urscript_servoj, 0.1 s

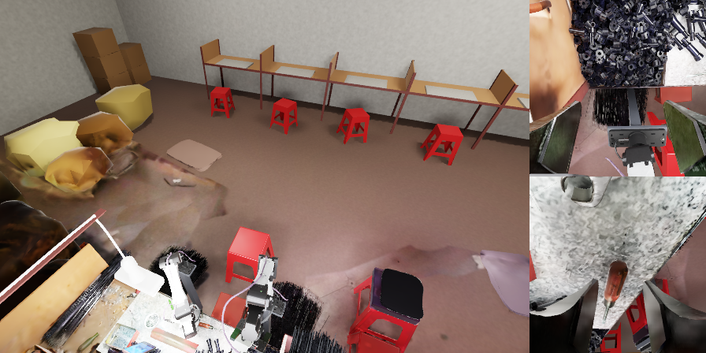R joints 48 124 98 -70 -1 119, 246 16 34, -9 -7 -99, -94 -32 11, 47. L joints 10 85 111 -86 5 11, 278 351 310, 51 1 -86, -3 -100 -3, 87. Camera 534 513 1500, -69 -28 -67, -38 93 0
servoj([0.8334, 2.1684, 1.7167, -1.2271, -0.0254, 2.0790]) # right
rq_move(117) # right
servoj([0.1748, 1.4795, 1.9379, -1.5041, 0.0829, 0.1889]) # left
rq_move(0) # left

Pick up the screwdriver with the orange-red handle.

servoj([0.8382, 2.1816, 1.6831, -1.1571, -0.0280, 2.0840]) # right
rq_move(119) # right
